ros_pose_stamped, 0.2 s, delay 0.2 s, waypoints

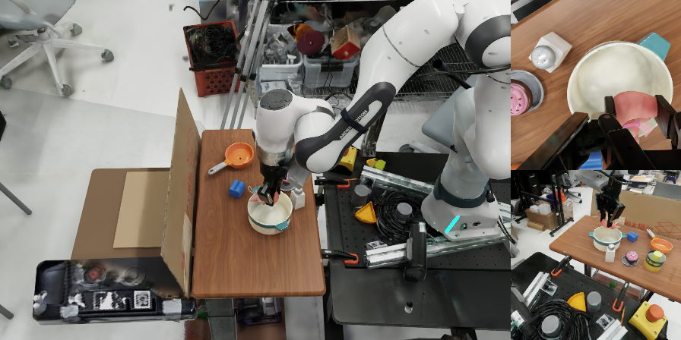R 500 57 120, -1 2 -100, 39 92 1, 40. Camera 492 858 1188, 4 -64 -77, -100 -7 0
pose: {position: {x: 0.4997, y: 0.0571, z: 0.1196}, orientation: {x: -0.198, y: -0.980, z: -0.007, w: 0.004}}
gripper: {position: 0.0398}

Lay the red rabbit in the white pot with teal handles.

pose: {position: {x: 0.4875, y: 0.0580, z: 0.1124}, orientation: {x: -0.177, y: -0.984, z: 0.000, w: -0.001}}
gripper: {position: 0.0003}
